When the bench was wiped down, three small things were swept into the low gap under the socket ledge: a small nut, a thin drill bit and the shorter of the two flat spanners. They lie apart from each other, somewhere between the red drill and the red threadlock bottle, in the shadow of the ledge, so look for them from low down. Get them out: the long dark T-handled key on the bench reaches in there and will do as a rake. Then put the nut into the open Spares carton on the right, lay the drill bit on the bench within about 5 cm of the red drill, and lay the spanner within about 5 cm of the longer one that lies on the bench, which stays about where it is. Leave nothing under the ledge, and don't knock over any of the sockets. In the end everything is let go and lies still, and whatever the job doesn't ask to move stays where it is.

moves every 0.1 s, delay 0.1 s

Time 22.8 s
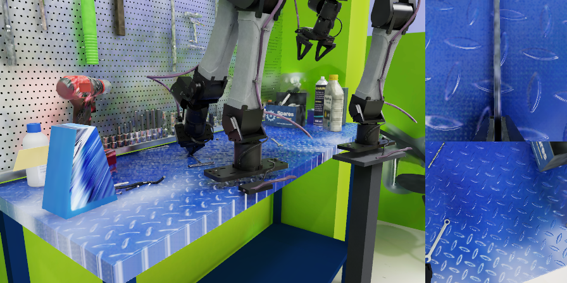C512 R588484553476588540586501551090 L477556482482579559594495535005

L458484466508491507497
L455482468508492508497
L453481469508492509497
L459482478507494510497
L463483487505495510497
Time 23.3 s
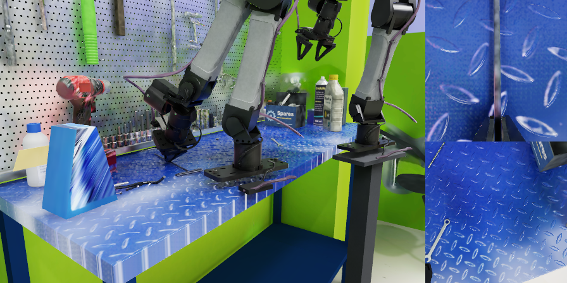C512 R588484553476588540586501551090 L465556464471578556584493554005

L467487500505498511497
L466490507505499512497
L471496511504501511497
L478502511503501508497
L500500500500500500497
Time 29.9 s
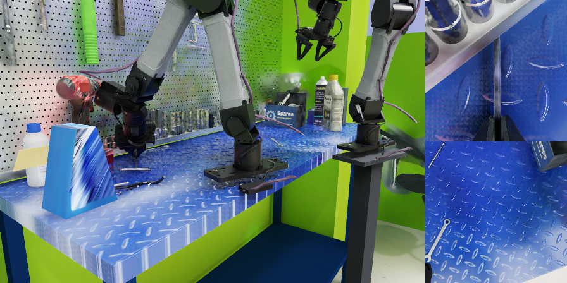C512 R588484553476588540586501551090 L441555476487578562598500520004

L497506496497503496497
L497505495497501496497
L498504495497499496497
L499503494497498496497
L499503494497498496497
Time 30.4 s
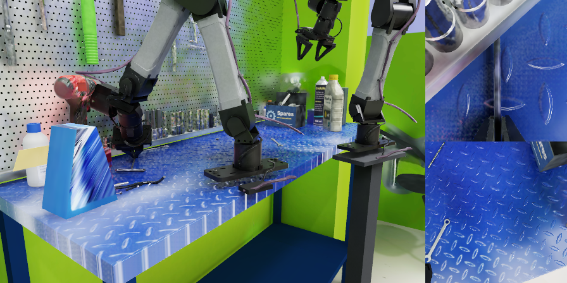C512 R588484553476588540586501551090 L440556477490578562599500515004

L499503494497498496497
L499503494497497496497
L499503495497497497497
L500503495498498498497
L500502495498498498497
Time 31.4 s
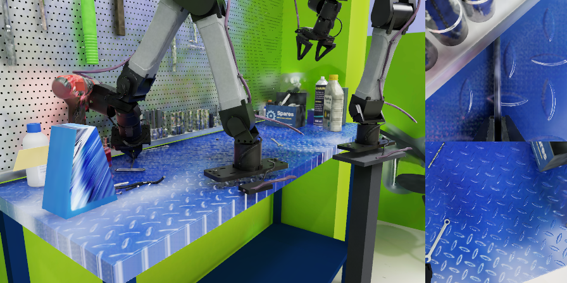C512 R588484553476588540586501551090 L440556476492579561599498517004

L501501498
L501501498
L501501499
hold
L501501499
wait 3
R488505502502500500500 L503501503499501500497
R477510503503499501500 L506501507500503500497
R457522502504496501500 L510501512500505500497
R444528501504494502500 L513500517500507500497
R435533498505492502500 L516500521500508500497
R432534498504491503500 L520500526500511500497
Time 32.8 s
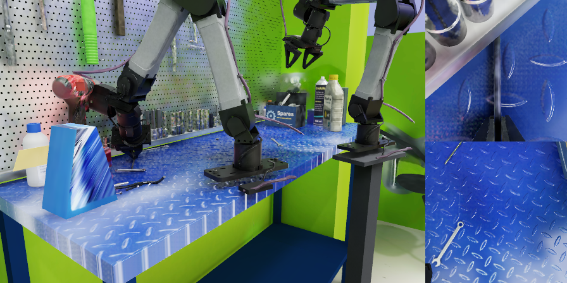C512 R574493551472589537580500560090 L440556476492579561599498516004

R431536497503491502500 L522500527500512500497
R430537497503491502500 L524500527500512499497
R430536495503490502500 L527500527500512499497
R430536493503489503500 L529501526500513498497
R430536492502488503500 L530501525500513497497
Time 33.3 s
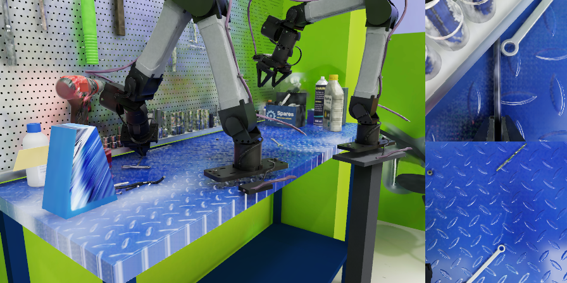C512 R544511544466589530566500576090 L446556486497580560600500505004

R430536492502488502500 L532501524500513497497
R431536491502487502500 L533500524500514497497
R430532491502487502500 L535501524500514497497
R437526494503488504500 L536501523500514497497
R444524496503489504500 L536501522500514497497
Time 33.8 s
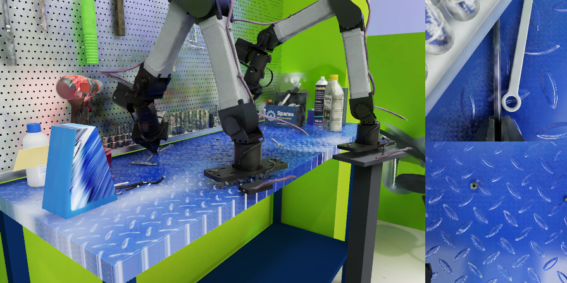C512 R521528539465591522552500585090 L453556494504580560600500493004

R461527500502494504477 L537501521500514497497
R470529503502498504477 L537501520500514496497
R479532504502499503464 L538501519500514496497
R483537504501499503475 L539501518500514496497
R492536501500499500476 L538501517500514497497
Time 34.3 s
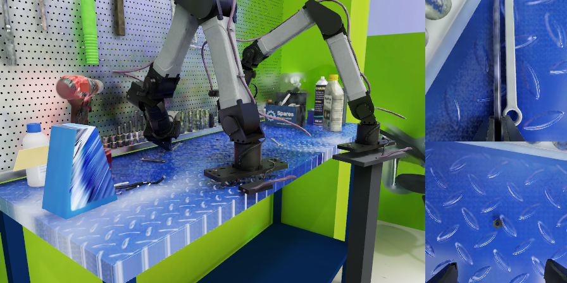C512 R509540539462590521547499588050 L462556502511580559598501481004

R498533498499499498488 L537501516500513497497
R499520498499499498493 L533501512500512497497
R499510498 L529501509499510497497
R498507498 L523501505499508496497
R499506498 L519501502499506496497
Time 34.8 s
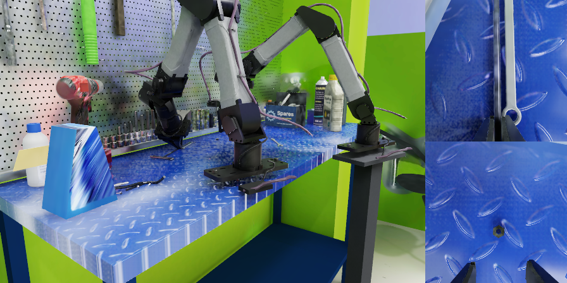C512 R509547539463591521547499588032 L470556508517580558596501470004

R499507498 L516501501499505496497
R499507498 L516501501499505496497
R499507498 L516501501499505496497
R500505498 L515501501499505496497
R500503498 L514501500500505497497
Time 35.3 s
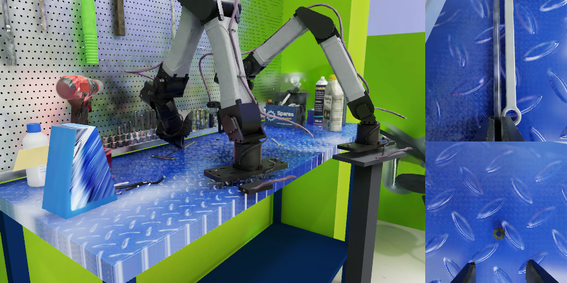C512 R508549539463591521547499588032 L471556508518580557595500470004

L510500500500504498497
L506500500
L504500499
hold
hold
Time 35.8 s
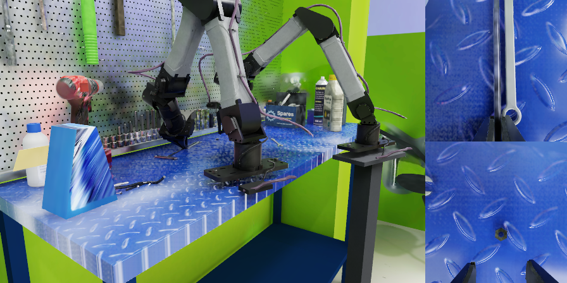C512 R508549539463591520547499588032 L474556508522580556594498466004

hold
hold
hold
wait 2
R499505502499505497500 L498490500500500499497
R498510505498509495500 L498480500
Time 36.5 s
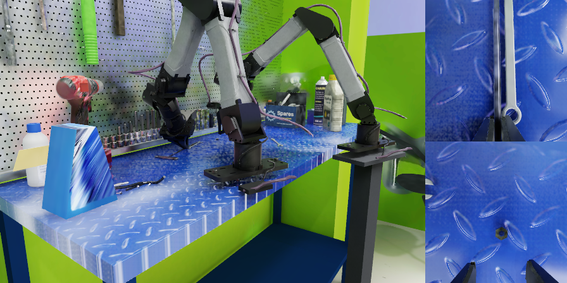C512 R508549539464591520546499589032 L475556508523580556594497466004

R491509508498511495500 L499477500501495500497
R485502511500511498500 L500476501502489502497
R487498510501507501500 L505478499504477503497
R491499508502504502500 L511484496504466502497
R496503506502502501500 L518490491504459502497
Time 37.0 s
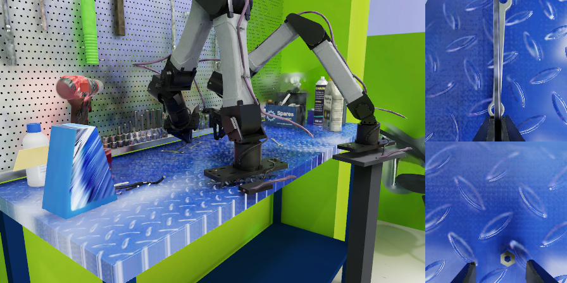C512 R505554540468593519552500585032 L481552504517581557597495478004

R496506506502502501500 L518490491504455502497
R498507505502502501500 L519490494506457503497
R499507504 L519489496507459504497
R501508503 L514491501507469504497
R503509503501502498500 L508494505507478504497
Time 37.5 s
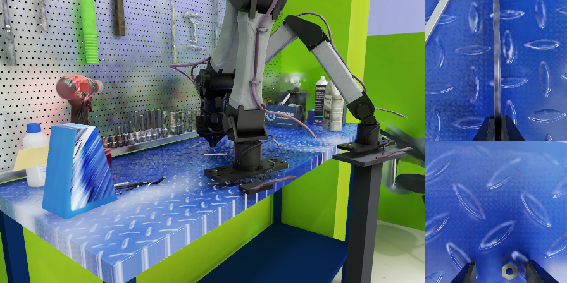C512 R503556540466592520552500585032 L499552496497582557599497510004

R505510502500502497495 L497499509508486503497
R506511501500502497495 L492504511508492503497
R506511501499502497494 L491506509506494502497
R506511500499502497500 L492505507505496502497
R507512500499502497493 L493504503503496502497
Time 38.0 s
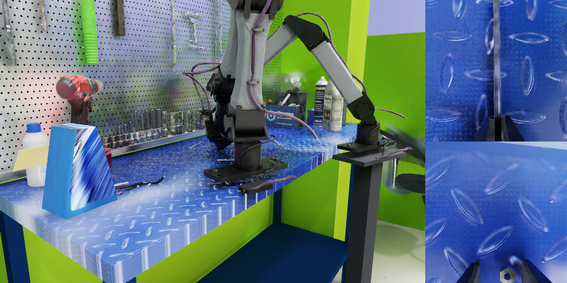C512 R503556541466591522552499585025 L502556496491581558598497519004

R508512500499502496495 L493505501502496502497
R508511499499502496493 L494505499500496501497
R509511499498502496495 L494506497499496501497
R509511498498502496493 L494505497499496501514
R509510498498502496495 L494504497499496501508
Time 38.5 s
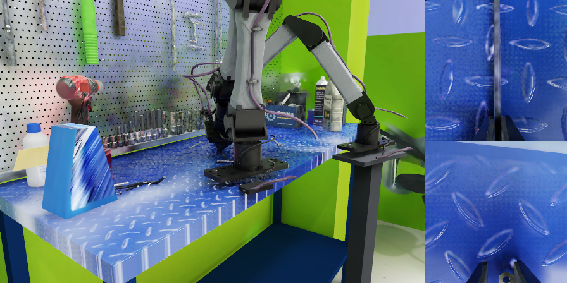C512 R503556541465591522552499585015 L502556497491580560598497519005

R508509498498502496494 L494502498499496501516
R508509499498501496500 L493501499499496502508
R508507499498501496491 L495493492496496501506
R507505499499501496492 L496485486492496500500
R507503499499501496493 L494475490493496500500
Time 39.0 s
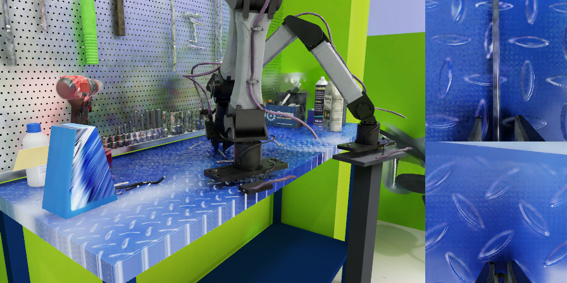C512 R502556541465591522553500585008 L503556495491582557598497519022

R506502500499501496493 L491467500498497501500
R512490497498501495493 L490474507495506502500
R517478493497502493493 L491483509491514502500
R518464495498501494493 L485490514485520502500
R518452498499500497493 L482493517482524502500
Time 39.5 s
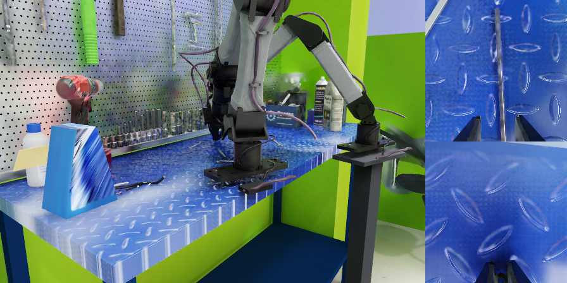C512 R504556540468592521553499585008 L500547497495586551599499513022

R517448512502503501493 L478494518480525502500
R515445525505505506493 L476493517480526501500
R521447542507507508493 L475493516479525501500
R530451553507508508493 L475494515479524501500
R541455560507509506493 L476496516482521502500
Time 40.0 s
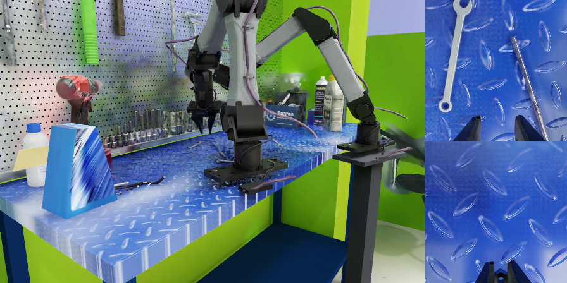C512 R514546547472593522558498581008 L489543510506596526598499481022

R545456561507509505493 L477498517484519503500
R545455560507509505493 L478506518491511503500
R545454559506509506493 L479513521497505503500
R545455559506509506493 L484521513498501502509
R543453560507509506493 L487525509498499502509
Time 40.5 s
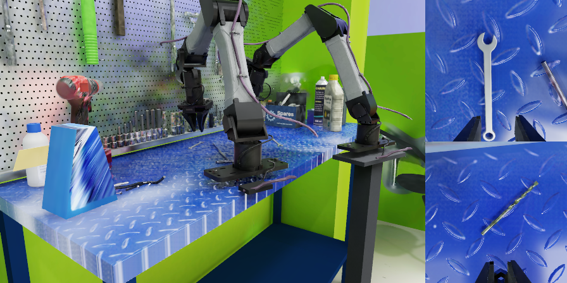C512 R533540569475592529571496571008 L484545519509598515594497466024

R541450562508509507493 L489516507500498502505
R541449562509510507493 L489507507502498503500
R542454563508510506493 L489501506502498503500
R543460563507510505493 L490501504501498503500
R540472563504505503493 L490501503501498503500
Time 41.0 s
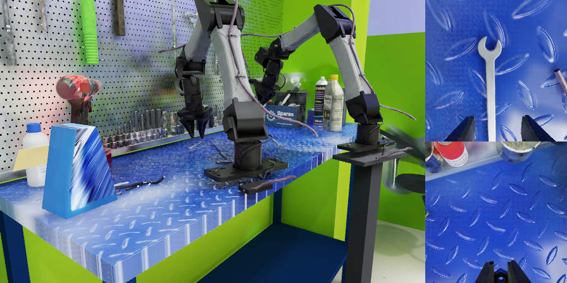C512 R554527597477588541583496555008 L484550520509599513594496465030

R539482560501500502493 L490501503501498503500
R537489559 L492501503501498502500
R537491557499497501493 L494501503
R528486551503499501493 L497501502
R520481545506500502493 L498501502
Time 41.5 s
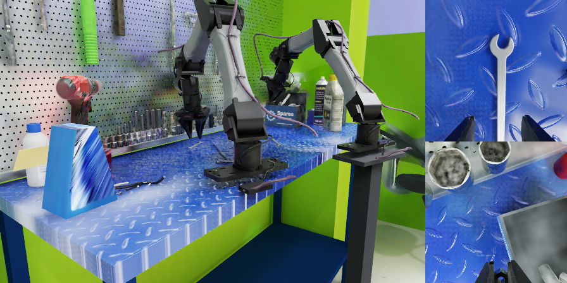C512 R569527622478588542586497551008 L482550520507599514594498466030

R509481523505499502493 L499499502
R502480510504499502493 L499499502
R499483501502498501493
R500482501503498501493
R499482503504499502493
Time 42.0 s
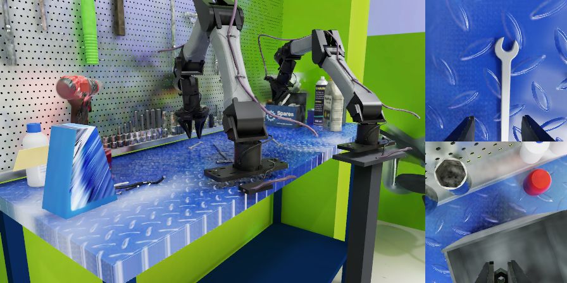C512 R573527630479587544587496550008 L481550521507599514594498466030

R499483503503499502493
R499483503503499502493
R499484503503499501493
R500492501
R501499499
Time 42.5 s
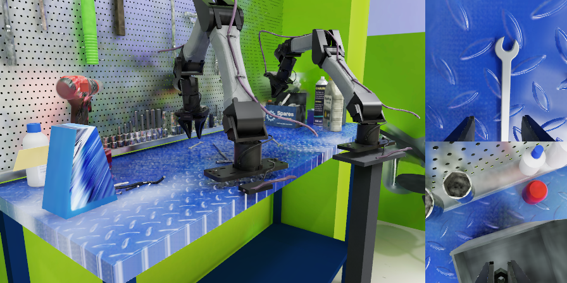C512 R573523630477586546586496551008 L481550521507599514594498467030

hold
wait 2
R500509501499500500493 L503503500501502500500
R500519502498500499493 L505506500502503501500
R500528503496500499493 L505510499501503501500
R500537503495500499493 L505514497
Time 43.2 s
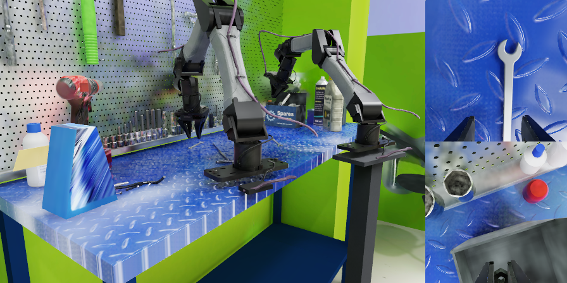C512 R573523630477586545586496551008 L481551521506599515594499467030

R500542503494500498493 L504513498
R499541504494500498493 L504515498500502500500
R499533504496500499493 L504515497
R499524504 L504515496
R500515503 L505512496498502499500
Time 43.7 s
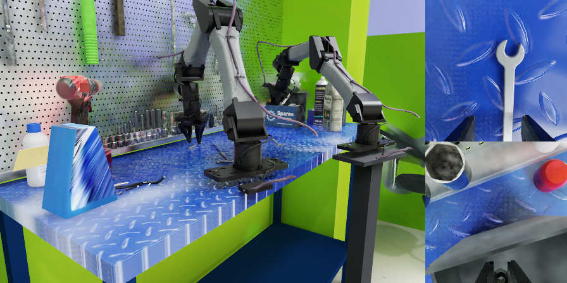C512 R573535630478590538585498552008 L481555521506599516594500467030

R500513502 L506510496
R500513500 L506507496
R500507500500500500493 L506506496
R499498503502500500514 L505506495498502499495
R499495504 L505505495498502499495
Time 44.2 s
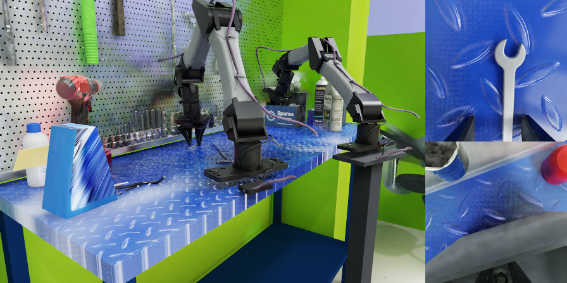C512 R573540629479591537585499552010 L481557521506599515594499467029

R500494504502501500509 L506505495498502499494
R499493503 L507505495
R499494503 L506504495498502499494
R499497502 L505504494498502499495
R500489500502501501500 L505504494498501499493
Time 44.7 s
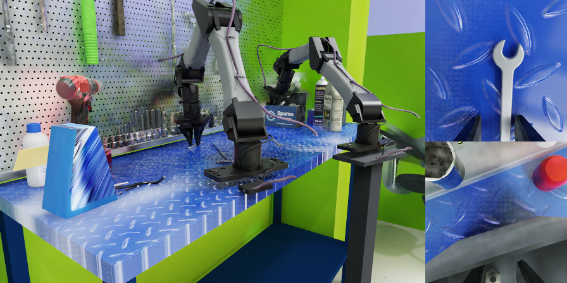C512 R573538631479590539586498551020 L481557521506599516594499467021

R500479499503500501500 L504504495498501499495
R500463499507500502500 L504504495498501499493
R500447499511501503500 L503504495498501499495
R504440487508501502500 L503504495499501499495
R507439478505500502500 L503503495
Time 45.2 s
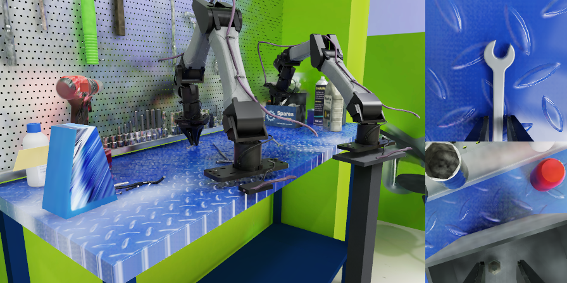C512 R574532630478589541586497551020 L481557521506599516594499466011

R510443469503500501500 L503503496499500499491
R512451461 L503503497499500499491
R510460466500500500500 L503502496499500499492
R507465476502500501500 L503501496
R504478487 L504488492497500499492
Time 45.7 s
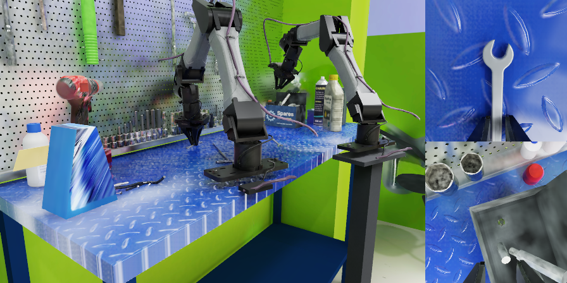C512 R576511620477586545586496552020 L481557521506599516594500466009

R502491492 L506474489495500498492
R502497495 L510465493496498499492
R502498495 L512457500500496500492
R502498496 L520461511505490503492
R502497496 L528467517507485504492
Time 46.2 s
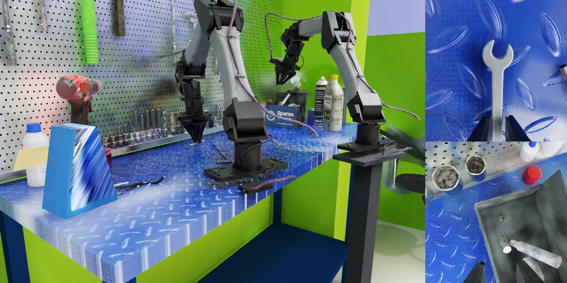C512 R576509618476586546585496552020 L486552518509599510595495468009

R501495497 L546476518506478504492
R501493498 L560483516505472503492
R501493499 L570485515505470503492
R501496500 L572483518506469503492
L570482518506471503492
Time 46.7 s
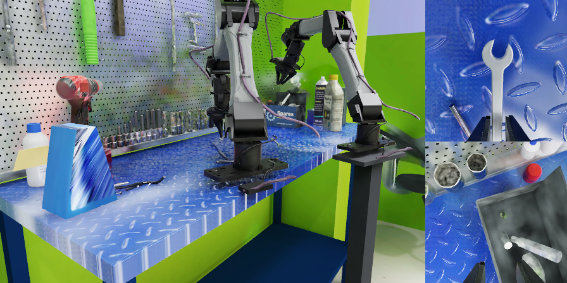C512 R577507617476585546585496552020 L514550521504599509599497488009

L568482517506473503492
L558486520507479502492
L550494519506484501492
L537505514504490501492
L528509512503495501492
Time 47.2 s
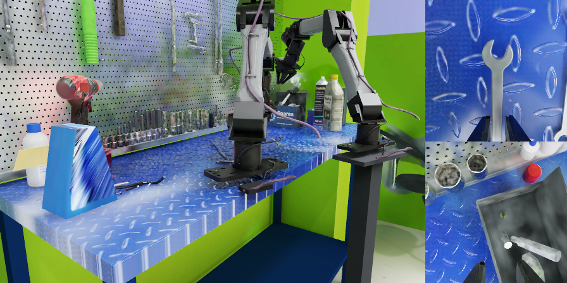C512 R577507617476585546585496552020 L541550524501599512600499503009

L515502513504497501492
L506495514506497501492
L501489515507497501492
L500488515507498501492
L500488514506498501492
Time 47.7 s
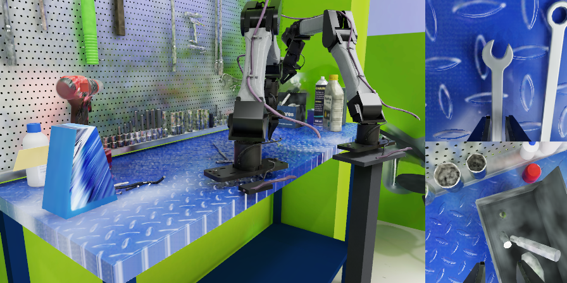C512 R577507617476585546586496552020 L544553523501599510600499505009

L499488513506498501492
L500489512505498501492
L500492508504499501492
L500494504
L500496501
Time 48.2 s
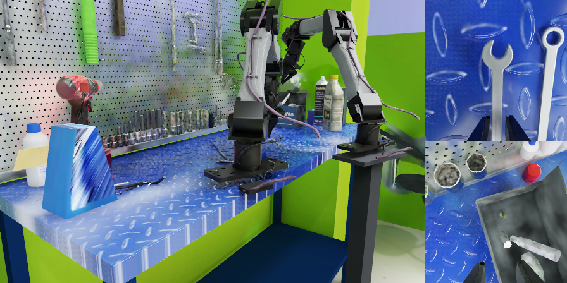C512 R577507617476585546586496552020 L544551527499599515600500506009

L501497500
L501497500
L501497500
L501497500
L501497500
L501497500
L500498500
hold
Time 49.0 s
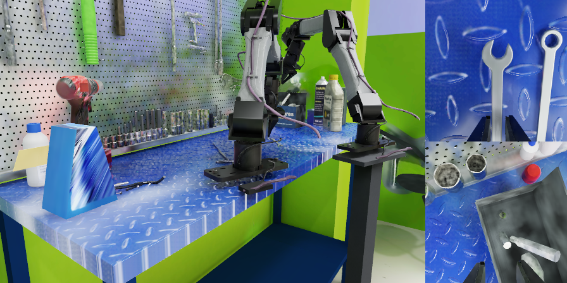C512 R577507617476585546586496552020 L544551527499599515600500506009

hold
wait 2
L504510501500499499492
L507519503501499499492
L506522499
L502525493497500500492
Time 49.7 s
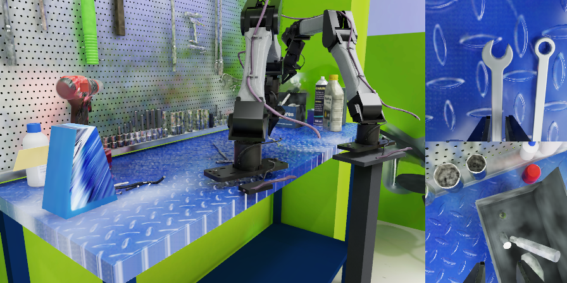C512 R577507617476585546586496552020 L545551528500598518600499506009

L499523491495500501492
L498521493495499501492
L498520493495499501492
L498520492495499501492
L498519492495499501514
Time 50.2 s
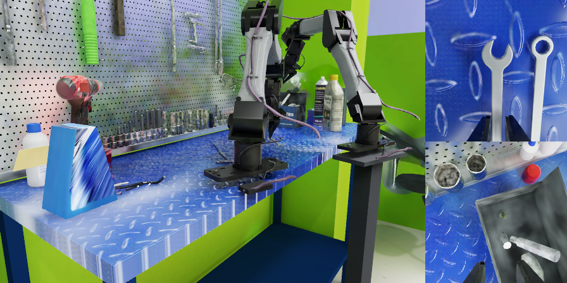C512 R577507617476585546586496552020 L546553528500598519600499506009

L498517493495499501506
L499515495495500501517
L499514496496500501509
L498505493494500501507
L497497490493500502500
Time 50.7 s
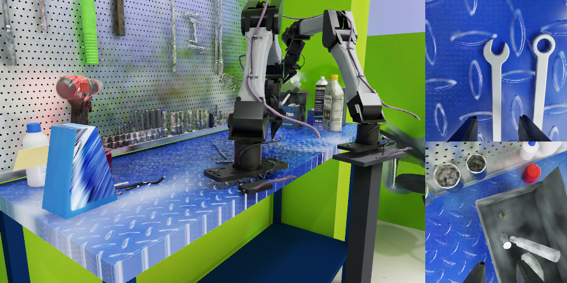C512 R577507617476585546586496552020 L545553527500598518600499506027

L497486491493500502500
L497479492494500501500
L494478502497501501500
L490480510500502501500
L484487525503504500500
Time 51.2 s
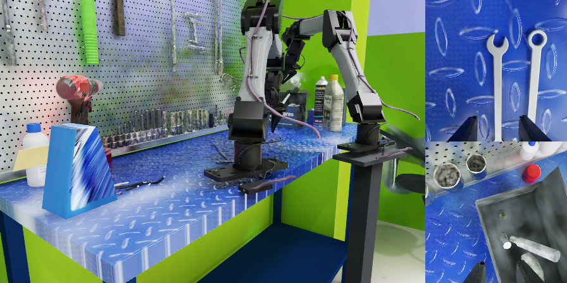C512 R577507617476585546586496552020 L546545528499599517600500505027

L477494536505505500500
L468499550506506501500
L464507558505507501500
L463514559504507501500
L462515556503507500500
